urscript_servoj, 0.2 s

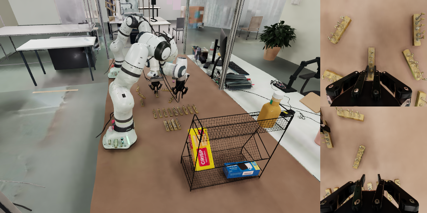R joints 12 28 26 -117 -18 142 -32, 478 -163 73, 0 0 -100, 99 -15 0, 46. L joints -24 32 -28 -129 29 163 16, 311 53 17, 0 -17 -99, -100 -1 0, 22. Camera 41 -1402 865, 17 81 -57, 98 -21 0
servoj([0.2059, 0.4839, 0.4469, -2.0361, -0.3147, 2.4826, -0.5654]) # right
rq_move(124) # right
servoj([-0.4221, 0.5515, -0.4815, -2.2498, 0.5023, 2.8424, 0.2712]) # left
rq_move(192) # left

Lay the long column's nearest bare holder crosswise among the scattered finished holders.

rq_move(245) # left
